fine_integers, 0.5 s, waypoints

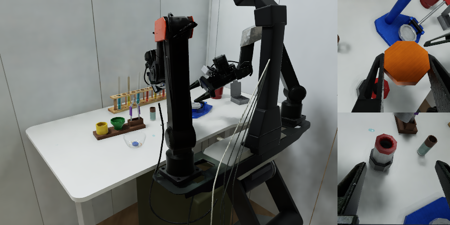R 267 33 147, 37 84 -39, 92 -26 30, 77. L 311 129 198, 57 -72 -40, -53 -69 49, 42. Camera -496 756 501, 73 -57 -39, -61 -79 0
26741,3299,14741,-16865,-15713,-13974,7657,31091,12862,19826,21176,-3661,10515,4221

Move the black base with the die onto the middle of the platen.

26739,6330,10944,-18906,-13895,-11864,7782,31339,15574,19324,21833,-5097,13028,2986
